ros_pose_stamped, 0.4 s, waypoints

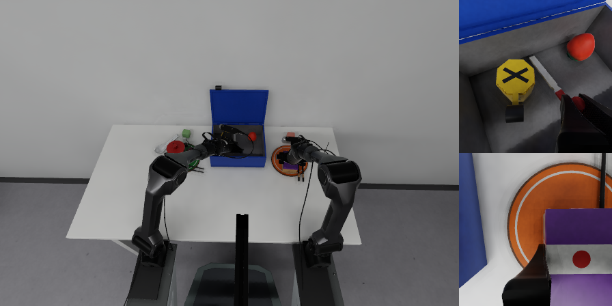R 393 -257 36, 32 -4 -95, -11 -99 1, 65. L 463 1 72, 56 -41 -72, -49 -86 12, 14. Camera -194 15 988, 55 1 -83, 1 -100 -1
right_pose: {position: {x: 0.3929, y: -0.2570, z: 0.0357}, orientation: {x: 0.985, y: -0.052, z: 0.163, w: 0.011}}
right_gripper: {position: 0.0649}
left_pose: {position: {x: 0.4629, y: 0.0006, z: 0.0718}, orientation: {x: 0.901, y: -0.216, z: 0.345, w: 0.147}}
left_gripper: {position: 0.0141}

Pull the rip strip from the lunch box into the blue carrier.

right_pose: {position: {x: 0.3950, y: -0.2572, z: 0.0355}, orientation: {x: 0.985, y: -0.051, z: 0.167, w: 0.009}}
right_gripper: {position: 0.0503}
left_pose: {position: {x: 0.4647, y: 0.0008, z: 0.0644}, orientation: {x: 0.902, y: -0.215, z: 0.345, w: 0.145}}
left_gripper: {position: 0.0000}
